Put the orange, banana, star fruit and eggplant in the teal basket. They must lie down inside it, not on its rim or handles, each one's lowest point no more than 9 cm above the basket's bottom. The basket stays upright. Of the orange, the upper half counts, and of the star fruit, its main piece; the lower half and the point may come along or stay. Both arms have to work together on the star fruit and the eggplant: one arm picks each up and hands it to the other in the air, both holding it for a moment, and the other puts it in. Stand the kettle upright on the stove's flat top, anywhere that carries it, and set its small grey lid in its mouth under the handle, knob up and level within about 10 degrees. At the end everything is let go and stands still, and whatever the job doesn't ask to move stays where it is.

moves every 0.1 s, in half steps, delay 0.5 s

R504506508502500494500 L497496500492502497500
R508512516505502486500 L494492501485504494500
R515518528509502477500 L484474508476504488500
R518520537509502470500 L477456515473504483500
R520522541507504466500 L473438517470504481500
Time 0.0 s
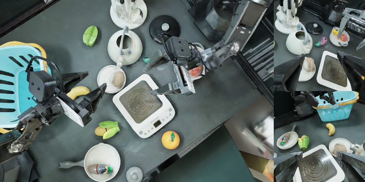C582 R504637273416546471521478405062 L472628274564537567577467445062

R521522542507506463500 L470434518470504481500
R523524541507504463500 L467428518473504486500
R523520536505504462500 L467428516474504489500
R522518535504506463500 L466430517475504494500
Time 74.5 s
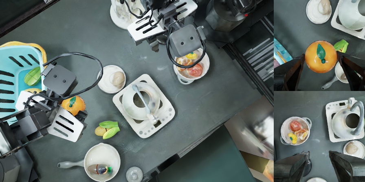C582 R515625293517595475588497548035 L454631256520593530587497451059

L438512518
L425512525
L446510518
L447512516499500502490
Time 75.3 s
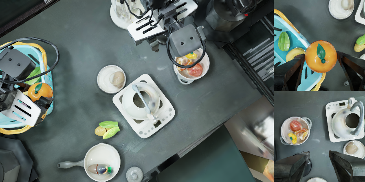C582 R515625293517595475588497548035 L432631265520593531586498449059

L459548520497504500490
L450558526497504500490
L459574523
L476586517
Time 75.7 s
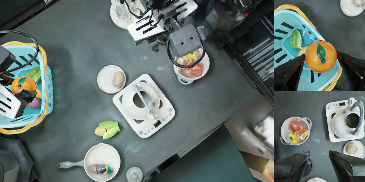C582 R515625293517595475588497548035 L420631269519593531586500449059

L489580512
L494574505
L498564499
L498560496
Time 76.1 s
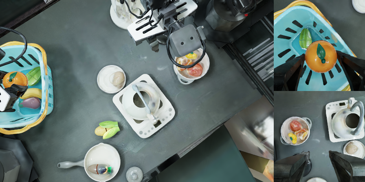C582 R515625293517595475588497548035 L413638274520593532584501446059

L501550496
L499544494
L500536493
L500534493
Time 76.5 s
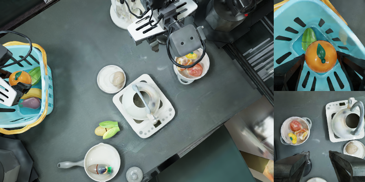C582 R515625293517595475588497548035 L411650276520593532584501446059

L500532493
L500532493
L499532492
L499526492
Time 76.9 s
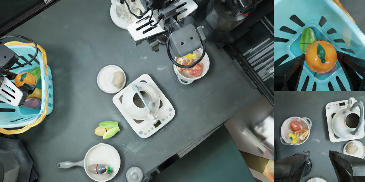C582 R515625293517595475588497548035 L411655276520593532584500446059

L500522493497500500514
L500516493
L499516492
L499514492
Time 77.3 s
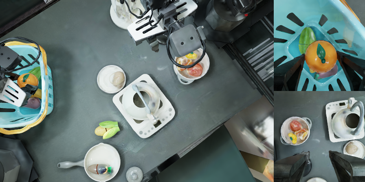C582 R515625293517595475588497548035 L411658276520593532584500446059

L501514491
L500512493
L501508496
L500504497
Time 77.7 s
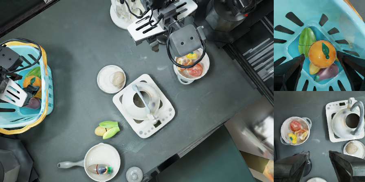C582 R515625293517595475588497548035 L411659276520593532584501446062

hold
hold
hold
hold
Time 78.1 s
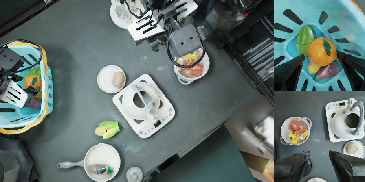C582 R515625293517595475588497548035 L411661275520593531584500446062

L500476500
L503452500
L507424500506500499493
L513410499510500497493
L517408497510502497500
L526414487512502496485
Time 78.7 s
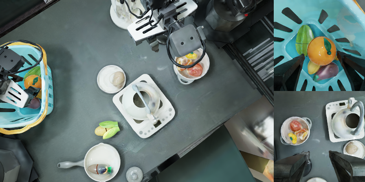C582 R515625293517595475588497548035 L411661274519594529584500446062

L536420477517502497485
L544422470521502498492
L531446480516502499500
L536464474509506501500
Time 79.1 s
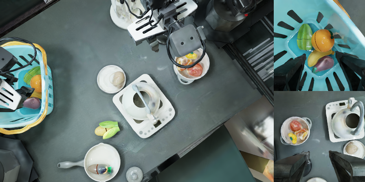C582 R515625293517595475588497548035 L412649273520593531584500446055

L546478464507506505500
L562478451508510503500
L546482466506508502500
L542488469507508505500
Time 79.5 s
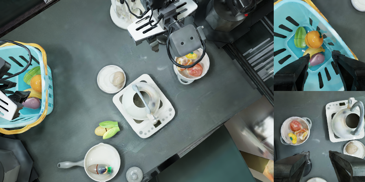C582 R515625293517595475588497548035 L418639267521590538583503445041

L546494464505506506500
L563498449507512507500
L547496465507510505500
L545494468509508504500
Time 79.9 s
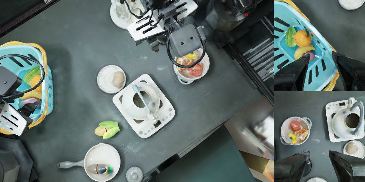C582 R515625293517595475588497548035 L426637259521590538581506442041

L550496464509506504500
L565498450511510505500
L549494466509508504500
L548494468512506501500
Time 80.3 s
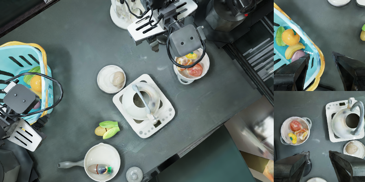C582 R515625293517595475588497548035 L432638252519590538579510439041

L553496464514502500500
L563498449516506502500
L549494462514508500500
L549494466515504496500
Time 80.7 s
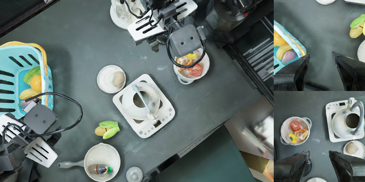C582 R515625293517595475588497548035 L440640244517590541576515436041

L556496463519500494500
L566498449522502493500
L551494463516504494500
L550494464516504492500
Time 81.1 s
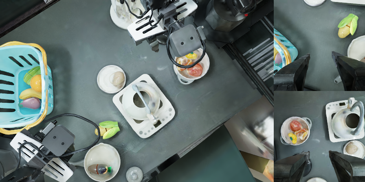C582 R515625293517595475588497548035 L448641236517587546574520435041

L557498462519498487500
L564500448523500485500
L549496459518502488500
L549500462518502486500
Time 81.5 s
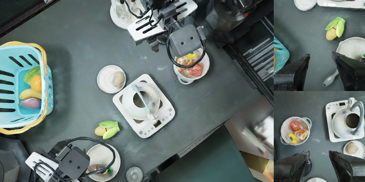C582 R515625293517595475588497548035 L456643228518582554573525437041

L555504461518498481500
L563508446521500478500
L546502459516502484500
L545504461517502480500
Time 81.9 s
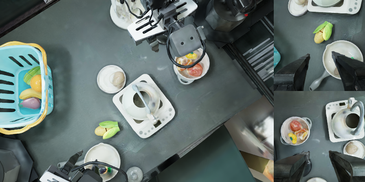C582 R515625293517595475588497548035 L465645219523575562575527439041

L552510458519498474500
L555514451519500474500
L554514448518502471500
L550512454515502472500
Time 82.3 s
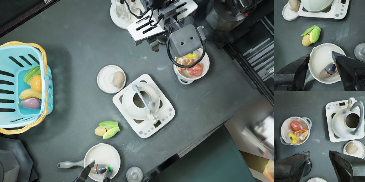C582 R515625293517595475588497548035 L473649211529566569578526443041

L542508461514504473500
L534502473511502478500
L529500476509502477500
L527496480507502476500
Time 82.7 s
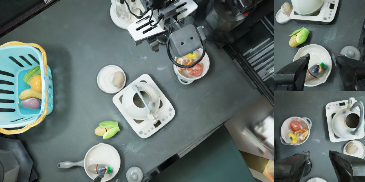C582 R515625293517595475588497548035 L481654204536555576582521446041

L522494479508504479500
L520492482507504480500
L519490484506502482500
L515488489503502485500
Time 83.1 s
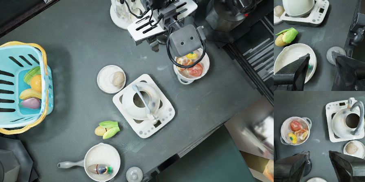C582 R515625293517595475588497548035 L486658199542545578584514447041

L515488489503502485500
L515490489504502481500
L515490486504502481500
L511486488504502488500
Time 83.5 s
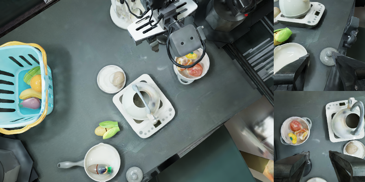C582 R515625293517595475588497548035 L488660196547539579584508446041

L509482491503502492500
L509482494502500494500
L508482496500500493500
L508482496500500493500
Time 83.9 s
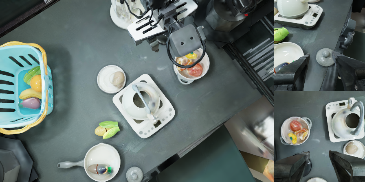C582 R515625293517595475588497548035 L489661196550534580584503446041

L507484497502500494500
L505486496
L505488496
L502492497
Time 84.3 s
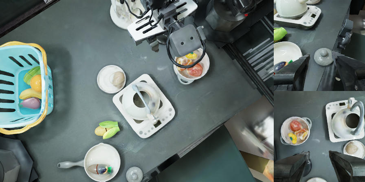C582 R515625293517595475588497548035 L490661195551533580584503446041

L501494498
L500496500
L500496500
L500496500
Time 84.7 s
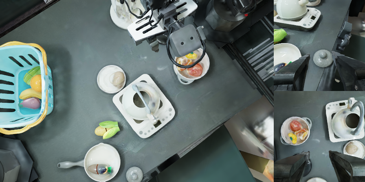C582 R515625293517595475588497548035 L490660195551531580584502446041

L500496500
hold
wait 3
L515516510
L526528519
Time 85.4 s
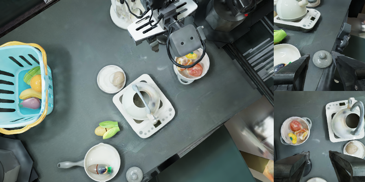C582 R515625293517595475588497548035 L491659195551531580584501446041

L525530520
L519534526
L517534522
L513536519
L510532520
L507524515
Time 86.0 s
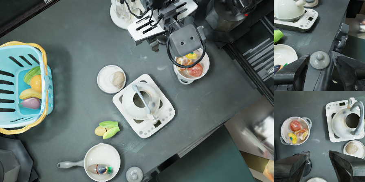C582 R515625293517595475588497548035 L493661196552531579584500445041

L504524512
L503526510
L503528510
L504530512
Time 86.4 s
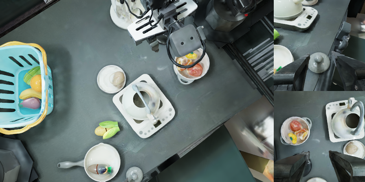C582 R515625293517595475588497548035 L496665198552531579584500445041

L504528512
L502522511
L500516510
L499512509
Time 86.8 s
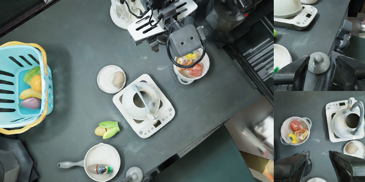C582 R515625293517595475588497548035 L496667198553531579583500445041

L501512508
L500510507502500501460
L499506504500500500460
L499504502500500500474
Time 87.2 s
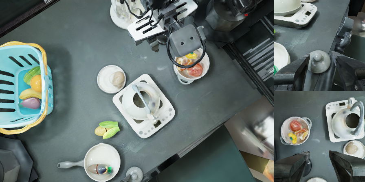C582 R515625293517595475588497548035 L497669199553531579583500445041

L497502500499500502483
L497502500500500503483
L499502502502500501483
L497502500
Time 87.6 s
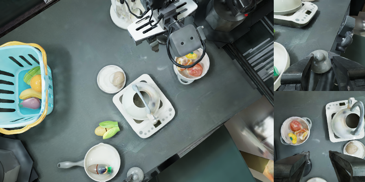C582 R515625293517595475588497548035 L497670200552531580584500445018

L497504500
hold
L497504500
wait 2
L499488504
L497476508
L497464510
L500456510
L503460507
L503472502
L503480500
L503482500
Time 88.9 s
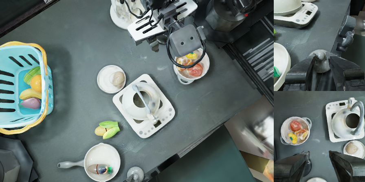C582 R515625293517595475588497548035 L496669200551531580584503445018

L503482500
L503482500
L503484500
L502490501
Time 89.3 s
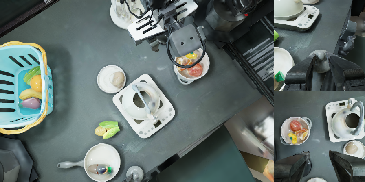C582 R515625293517595475588497548035 L496667201551531580584502446018

L502494501
hold
hold
hold
hold
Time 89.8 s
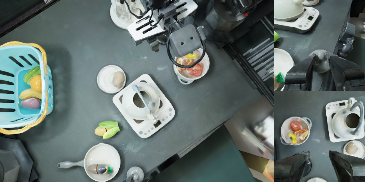C582 R515625293517595475588497548035 L497665201552531580584501445018

hold
L500480507
L501460513
L510442534498504499490
L518438554497510500490
L509452570497514500490
L496470578500514500490
L489482571500514500490
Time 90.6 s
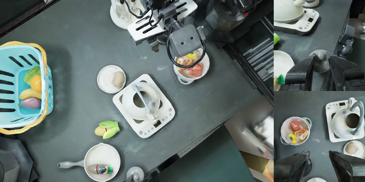C582 R515625293517595475588497548035 L497661202552530580584501445018

L486488568499514502490
L483486572499516502490
L485488570500514500490
L486488571500514500490
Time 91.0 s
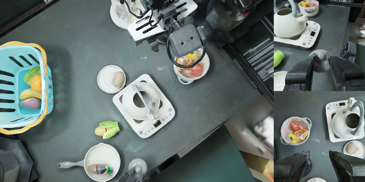C582 R515625293517595475588497548035 L498652214557531576580500440018

L486488571499516502490
L485490570499514502490
L488492562499514502490
L492494553499512502490
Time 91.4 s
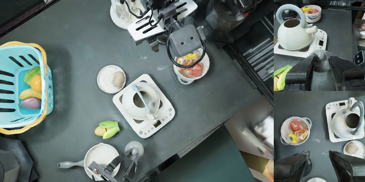C582 R515625293517595475588497548035 L495648227563531571575500433018

L494498543499510502490
L494500535499508502490
L497502528499508502490
L500506514
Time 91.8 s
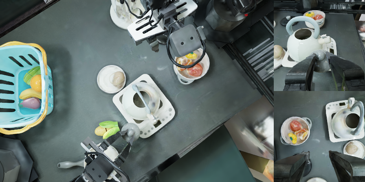C582 R515625293517595475588497548035 L493644240569530566569500428018

L499504512
L501506508
L501504513499502502490
L500506514498504503490
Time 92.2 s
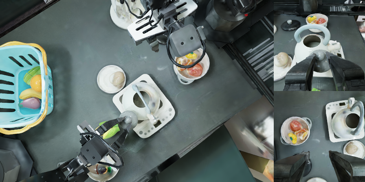C582 R515625293517595475588497548035 L491642247573530562565499424018

L498504516
L500506514
L500508507
L502510501
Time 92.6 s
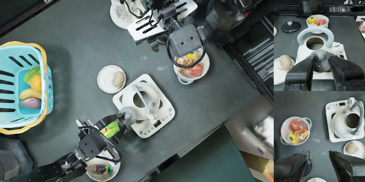C582 R515625293517595475588497548035 L491642250574530561564500423018

L503510500
L504510498
L503510500
L503510500
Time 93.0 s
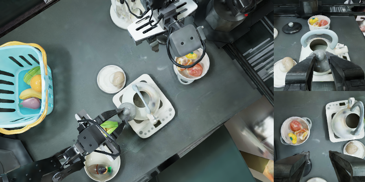C582 R515625293517595475588497548035 L491641252574531560563501422018

L503508500
L503508500
L503508500
L503502500
hold
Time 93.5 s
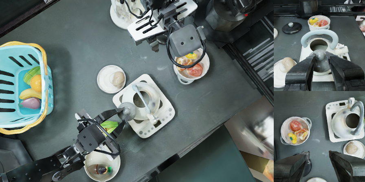C582 R515625293517595475588497548035 L491641252574531559562500422018

hold
hold
L518500513
L530500526
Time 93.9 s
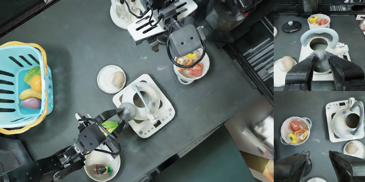C582 R515625293517595475588497548035 L491642252574532559563500422018

L523500523
L521500525
L524498522
L524498525
L518498520
L516500516
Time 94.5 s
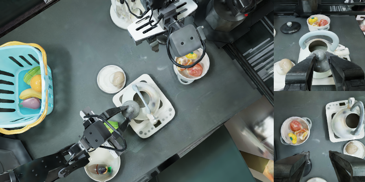C582 R515625293517595475588497548035 L494643255574532560563500422018

L514502512
L512500514
L511498513
L512502514
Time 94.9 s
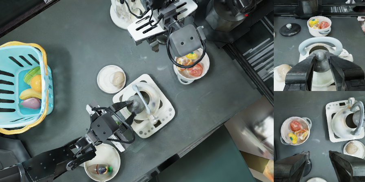C582 R515625293517595475588497548035 L498643258574532559563500422018

L510500510
L506498509
L501496506
L500496503
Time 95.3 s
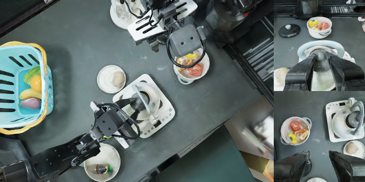C582 R515625293517595475588497548035 L500644260574532559563500422018

L500496503
L500496503
L500496503
hold
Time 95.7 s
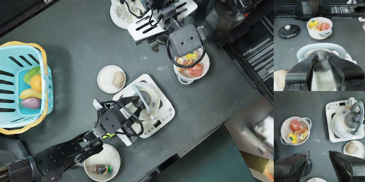C582 R515625293517595475588497548035 L501644261574532559563500422018

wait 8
L499502502
L497508500
L499506502
L497508500
L496510499499502502514
L497508500500502500508
L494508501500500503506
L494512498
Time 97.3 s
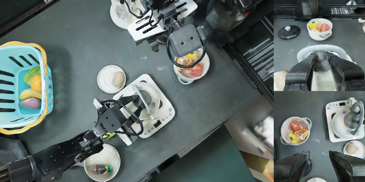C582 R515625293517595475587497548035 L502644262574531559563499422018

L496510499
L497508498
L498506496
L500504497
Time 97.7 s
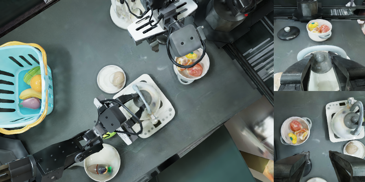C582 R515625293517595475587497548035 L502643262575530559562499422026

hold
hold
hold
hold
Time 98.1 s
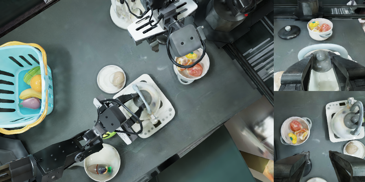C582 R515625293517595475587497548035 L501644262574531559563499422026

L486496488
L473492479
L459476464
L451464458
L463470469
L467472474501500496511
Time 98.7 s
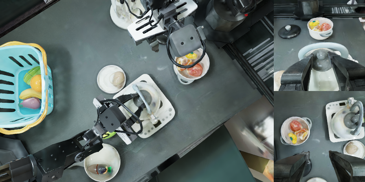C582 R515625293517595475587497548035 L501645262574532559563500422026

L467472477500500497511
L469472478500500497506
L475476477
L480480481
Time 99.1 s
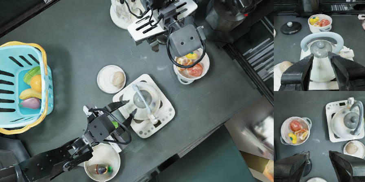C582 R515625293517595475587497548035 L494643255574532559562500422026

L488488486
L491490489
L489488492
L490486490
